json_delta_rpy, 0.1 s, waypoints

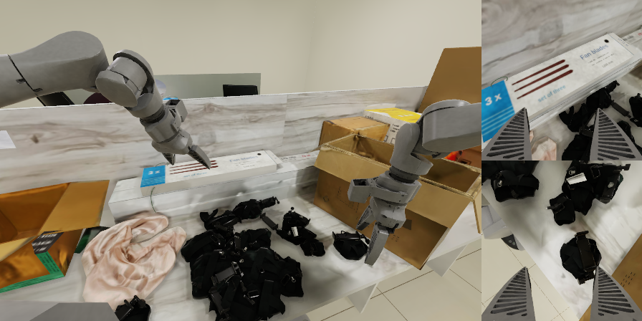R 171 -342 95, 2 7 -100, 95 -31 0, 118. L 328 200 279, 54 -12 -83, -21 -98 0, 119. Base. Camera -241 24 586, 89 1 -46, 1 -100 0

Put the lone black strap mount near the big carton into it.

{"right": {"position": {"x": 11.8, "y": 10.4, "z": 25.4}, "rotation": {"roll": -0.5, "pitch": -0.3, "yaw": 0.0}, "grip": 1.00}, "left": {"position": {"x": -0.2, "y": 0.3, "z": -0.1}, "rotation": {"roll": 0.0, "pitch": -0.1, "yaw": 0.1}}, "base": {"forward": -0.6, "left": 0.3, "turn_left": 0.0}}
